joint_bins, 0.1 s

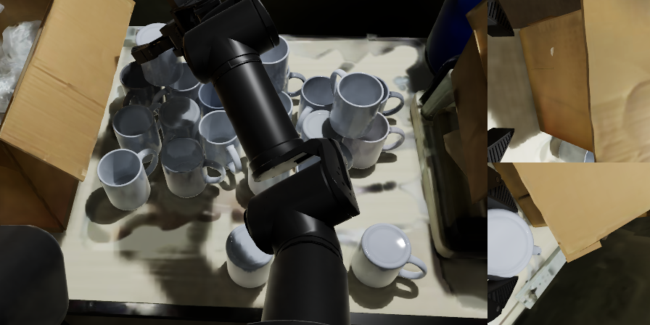R joints -60 -10 33 -62 -12 51 39, 719 -11 177, 50 58 -64, 76 -65 0, 83. L joints 61 9 49 -155 30 38 -33, 265 336 137, 78 -24 -58, -28 -96 3, 108. Camera -2 -200 862, 54 1 -84, 1 -100 -1

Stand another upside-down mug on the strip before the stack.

129 125 127 122 127 132 129 165 128 128 128 128 128 128 128 255
